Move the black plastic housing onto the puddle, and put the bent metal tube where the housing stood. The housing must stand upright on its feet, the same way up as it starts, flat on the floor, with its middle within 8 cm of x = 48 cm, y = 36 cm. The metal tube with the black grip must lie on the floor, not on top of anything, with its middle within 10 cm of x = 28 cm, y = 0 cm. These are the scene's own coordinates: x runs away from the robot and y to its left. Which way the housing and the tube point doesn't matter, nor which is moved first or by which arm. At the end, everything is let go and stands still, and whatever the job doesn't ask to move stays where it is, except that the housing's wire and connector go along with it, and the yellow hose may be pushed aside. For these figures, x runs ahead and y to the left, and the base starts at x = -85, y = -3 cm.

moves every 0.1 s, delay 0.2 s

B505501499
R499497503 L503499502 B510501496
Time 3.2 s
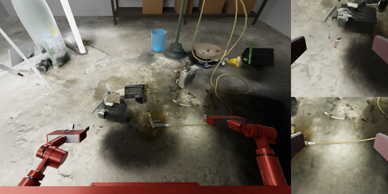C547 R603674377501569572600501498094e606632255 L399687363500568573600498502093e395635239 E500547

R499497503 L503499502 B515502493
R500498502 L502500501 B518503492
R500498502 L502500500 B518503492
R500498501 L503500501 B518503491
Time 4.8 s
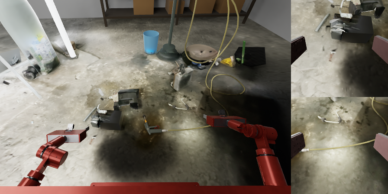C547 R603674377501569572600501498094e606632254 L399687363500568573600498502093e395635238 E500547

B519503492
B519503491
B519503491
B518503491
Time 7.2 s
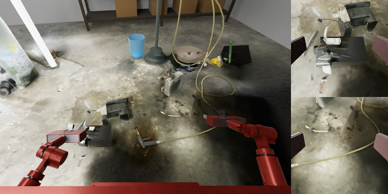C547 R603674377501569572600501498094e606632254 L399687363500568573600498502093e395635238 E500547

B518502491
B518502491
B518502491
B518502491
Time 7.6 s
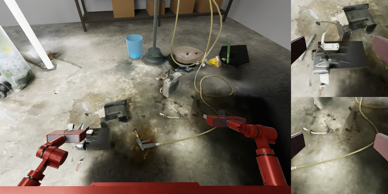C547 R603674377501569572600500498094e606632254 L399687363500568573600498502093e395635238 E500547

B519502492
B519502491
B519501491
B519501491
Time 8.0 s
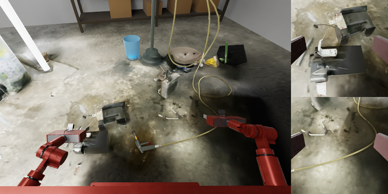C547 R603674377501569572600500498094e606632254 L399687363500568573600498502093e395635238 E500547

B518501491
B518502491
B518502491
B519502492
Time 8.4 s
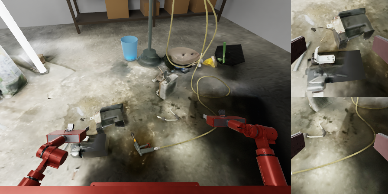C547 R603674377501569572600500498094e606632254 L399687363500568573600498502093e395635238 E500547

B519502492
B519501491
B519501491
B519501491
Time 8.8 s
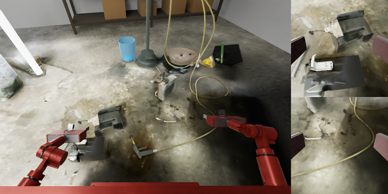C547 R603674377501569572600500498094e606632254 L399687363500568573600498502093e395635238 E500547

B518502491
B518502492
B518502491
B519502491
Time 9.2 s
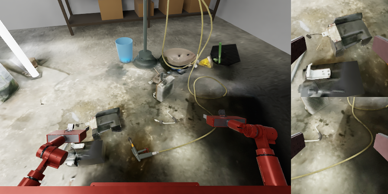C547 R603674377501569572600500498094e606632254 L399687363500568573600498502093e395635238 E500547

B519501491
B519501491
B519501492
B518502492
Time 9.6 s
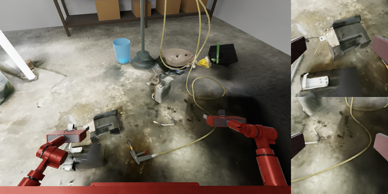C547 R603674377501569572600500498094e606632254 L399687363500568573600498502093e395635238 E500547

B518502491
B518502491
B519502491
B519502491
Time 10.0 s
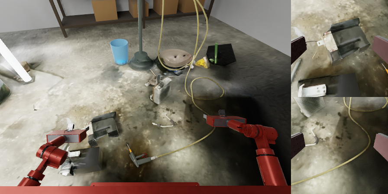C547 R603674377501569572600500498094e606632254 L399687363500568573600498502093e395635238 E500547

B519502491
B519501491
B519501492
B519501491
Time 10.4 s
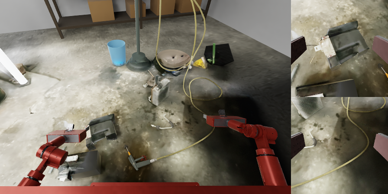C547 R603674377501569572600500498094e606632254 L399687363500568573600498502093e395635238 E500547

B519502491
B518502491
B518502491
B518502492
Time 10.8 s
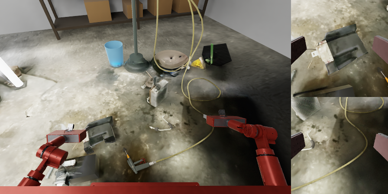C547 R603674377501569572600500498094e606632254 L399687363500568573600498502093e395635238 E500547

B519502491
B519502491
B519502491
B519502491
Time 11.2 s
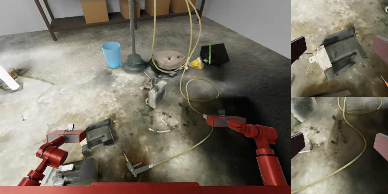C547 R603674377501569572600500498094e606632254 L399687363500568573600498502093e395635238 E500547

B519501492
B519501491
B519501491
B519502491
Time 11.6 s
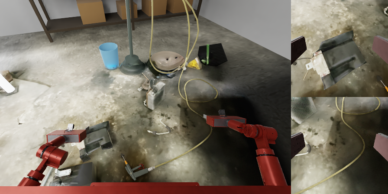C547 R603674377501569572600500498094e606632254 L399687363500568573600498502093e395635238 E500547

B514501494
B509501497
hold
hold
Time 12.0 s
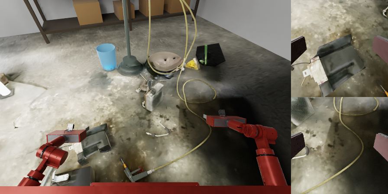C547 R603674377501569572600500498094e606632254 L399687363500568573600498502093e395635238 E500547

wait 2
R504500498 L498499499
R508500496 L498498499499499500500
R518501490498500500500 L496496499498497500500
R527502484 L494494498497496499500
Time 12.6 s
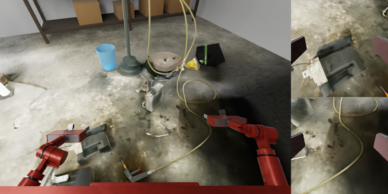C547 R605674376501569572600501498094e609632252 L399686362499569572600498503093e396635239 E500547

R538503479497501500500 L492490497496495499500
R545504475496501500500 L490488497496494499500
R548503473496501500500 L487485496495492499500
R549504472496501500500 L485483495493490499500
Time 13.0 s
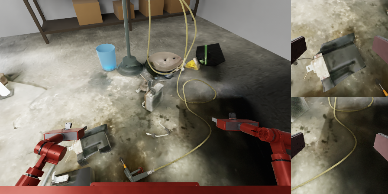C547 R622675366501573569600501498094e619630246 L395682360494573568599497512093e397634242 E500547

R550503472496500500500 L484480495492489498500
R550503471496500500500 L483479495492489498500
R549503472496501500500 L482478495492489498500
R549504472496501500500 L482478495492489498500
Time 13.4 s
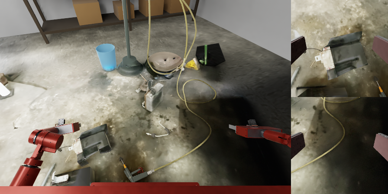C547 R644676354501576564600501497094e632625239 L387674358486581556596497528093e400633251 E500547

R549503472496501499500 L484479496493490499500
R549503472496501500500 L486481496494490499500
R548502473496501500500 L487484496495491499500
R547502473496501500500 L489486497495493499500
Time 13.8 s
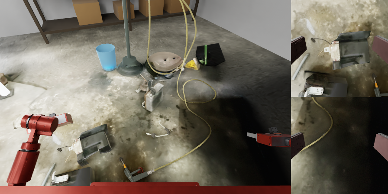C547 R662677344502580560600500496094e641619233 L381666356480587546591499542094e401631261 E500547

R539502478 L492489498496495499500
R531501482498500500500 L493491499497496499500
R521501488 L495494499498497499500
R512501494499501500500 L498497499
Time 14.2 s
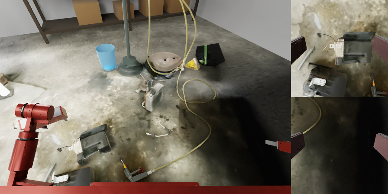C547 R680678333503583556600500496094e648614230 L377660354478590538587500550094e402628268 E500547

R505501497
hold
hold
hold
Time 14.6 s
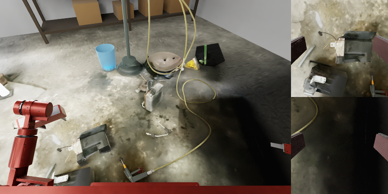C547 R682678332503583556600500495094e649613229 L377660354478590538586500551094e402628270 E500547

R500507500e501507501 L499507500e500507501
R500514500e501514501 L500514500e500514501
R500518500e500517501 L500517500e500517501
R500518500e500517501 L500518500e500517501
R500517500e500517501 L500518500e500517501
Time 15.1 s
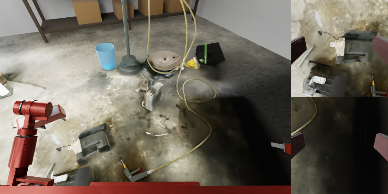C547 R683678332503583556600499495094e649613229 L377660354478590538586500551094e402628270 E500547

R500517500e500518501 L500517500e500517501
R500518500e500518501 L500517500e500517501
R500518500e501517500 L500518500e500518501
R500518500e501517500 L500518500e500518501
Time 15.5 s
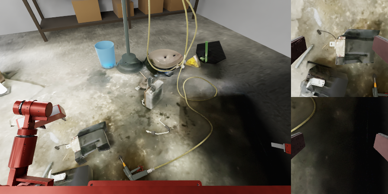C547 R683678332503583556600500495094e649613229 L377660354478590538586500551094e402628270 E500547

R501517500e500518501 L500518500e500517501
R500517500e500518501 L500517500e500517501
R500518500e500518500 L500518500e500517501
R500518500e500517501 L500518500e500517501
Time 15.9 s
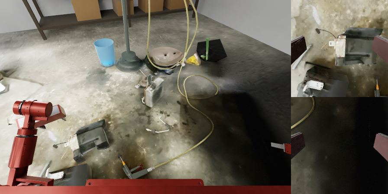C547 R683678332503583556600500495094e649613229 L377660354478590538586500551094e402628270 E500547

R500518500e500517500 L500518500e500517501
R500518500e500518500 L500518500e500517501
R500518500e500518500 L500518500e500517501
R500517500e500517500 L500517500e500517501
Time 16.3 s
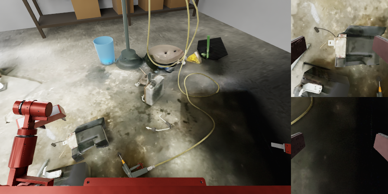C547 R683678332503583556600500495094e649613229 L377660354478590538586500551094e402628270 E500547

R500517500e500518500 L500518500e500517501
R500518500e500518500 L500518500e500517501
R500518500e500518500 L500518500e500517501
R500518500e500517500 L500517500e500517501
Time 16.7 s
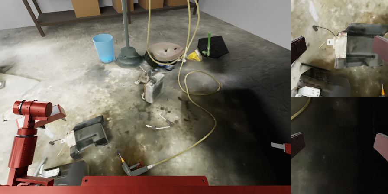C547 R683678332503583556600500495094e649613229 L377660354478590538586500551094e402628270 E500547

R500518500e500517500 L500517500e500517501
R500518499e500518500 L500518500e499517501
R500517500e500518500 L500518500e499518501
R500517500e500517501 L500518500e500517501
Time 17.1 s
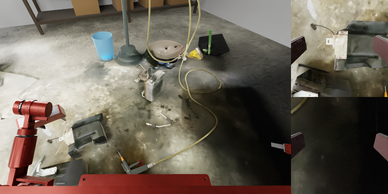C547 R683678332503583556600500495094e649613229 L377660354478590538586500551094e402628270 E500547

R500518500e500517500 L500518500e500517501
R500518500e500517500 L500517500e500517501
R500518500e500518501 L500518500e500517501
R500518500e500518500 L500518500e500517501
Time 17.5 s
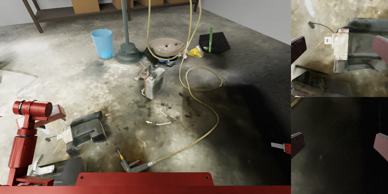C547 R683678332503583556600500495094e649613229 L377660354478590538586500551094e402628270 E500547

R500518500e500518500 L500518500e500518501
R500517500e500518500 L500517500e500517501
R500517500e500517500 L500517500e500517501
R500518500e500517500 L500518500e500517501
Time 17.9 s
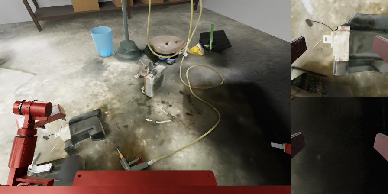C547 R683678332503583556600500495094e649613229 L377660354478590538586500551094e402628270 E500547

R500518500e500518500 L500518500e500518501
R500518500e500518500 L500518500e500518501
R500518500e500517500 L500518500e500517501
R500517500e500517500 L500517500e500517501
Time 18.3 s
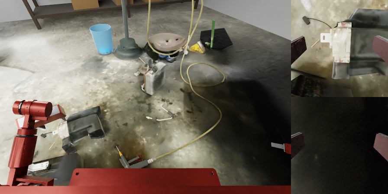C547 R683678332503583556600500495094e649613229 L376660354478590538586500551094e402628270 E500547

R500518500e500518500 L501517500e500517501
R500512500e500512500 L500512500e500511500
R500506499e500505500 L500506500e500505500
R500503500e500503500 L500503500e500503501
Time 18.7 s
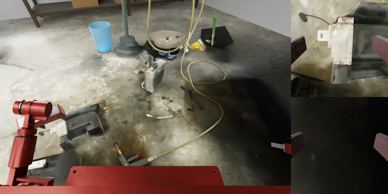C547 R683678332503583556600500495094e649612229 L376660354478590538586500551094e402627270 E500547

R499503500e501504500 L500503500e500504501
R500503500e501504500 L500503500e500504502
R500503500e502505500 L500503500e499505502
R500502500e502505500 L501503500e499506503
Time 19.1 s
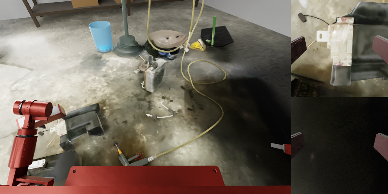C547 R683679332503583555600500495094e649613229 L376660355478590538586500551094e402628270 E500547

R500503500e502506499 L500503499e500507503
R500504500e501505500 L500505499e500505501
R500503500e501503500 L500503500e500503502
R500503500e501504500 L500503500e500504502
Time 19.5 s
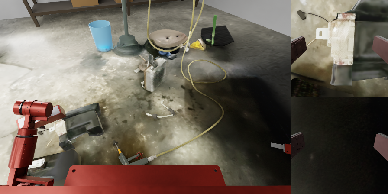C547 R683678332503583556600500495094e649613229 L377660354478590537586500551094e402628269 E500547

R500503500e501505500 L500503500e500504503
R500503500e502505500 L500503500e500505503
R500503500e502506499 L500503500e500506504
R500503500e503506499 L500503500e500507504
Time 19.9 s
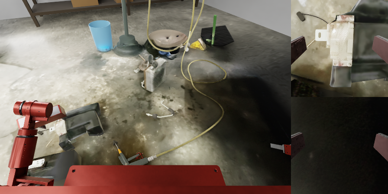C547 R683679331503583555600500495094e649613229 L377661355478590538586500551094e402628269 E500547

R500504500e501505500 L500504500e500505502
R500502500e500503501 L500502500e499503501
R500503500e501504500 L500503500e499504501
R500502500e501503500 L501502500e500503502
